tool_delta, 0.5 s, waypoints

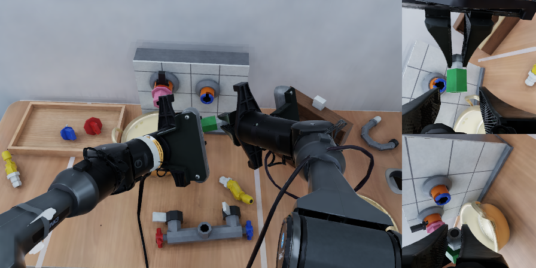R 52 532 479, -51 53 68, 21 84 -49, 16. L -7 526 444, 55 47 70, 18 75 -64, 46. Camera 702, 0 77 64, 100 0 0

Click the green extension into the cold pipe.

R497505500499498503484 L500501500500501499501
